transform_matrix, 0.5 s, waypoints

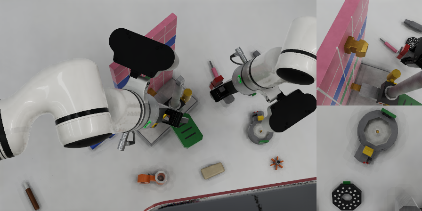R 404 -134 61, 27 14 -95, -40 92 2, 24. L 336 3 169, 28 -34 -90, -57 -81 13, 31. Camera 100 55 831, 35 -6 -93, -16 -99 0
right matrix: -0.873 -0.403 0.274 0.404 -0.378 0.915 0.139 -0.134 -0.307 0.018 -0.952 0.061; gripper: 0.024
left matrix: 0.774 -0.570 0.276 0.336 -0.477 -0.811 -0.338 0.003 0.416 0.130 -0.900 0.169; gripper: 0.031

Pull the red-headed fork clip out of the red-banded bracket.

right matrix: -0.617 -0.617 0.488 0.352 -0.451 0.786 0.423 -0.089 -0.644 0.041 -0.764 0.122; gripper: 0.000
left matrix: 0.977 -0.016 0.211 0.311 0.040 -0.965 -0.259 0.006 0.208 0.262 -0.943 0.212
